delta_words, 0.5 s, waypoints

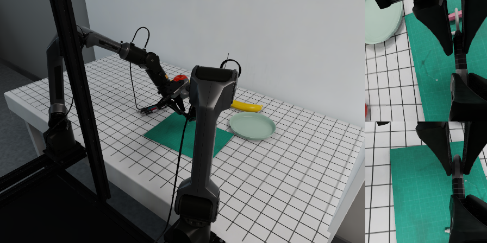R 38 568 861, -45 78 43, 68 -1 73, 13. L -1 563 895, 52 85 -11, -69 34 -64, 13. Camera 668, 1 56 83, 100 -1 0

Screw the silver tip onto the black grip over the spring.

R left 4 down 5 near 4 tipnear 3 cw 5 tipleft 22 close 13 L right 1 up 5 tipaway 18 cw 11 tipright 5 close 13
